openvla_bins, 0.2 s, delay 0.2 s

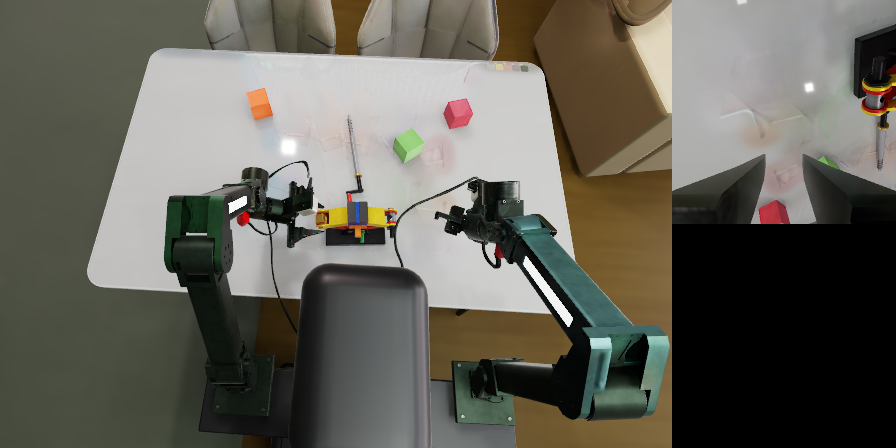R 278 1 843, -14 -6 99, -94 -29 -16, 29. L -43 -12 931, 87 16 46, 0 -94 34, 65. Camera 949, -1 -34 -94

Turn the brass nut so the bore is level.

128 128 128 128 128 128 76 128 128 128 128 128 128 28
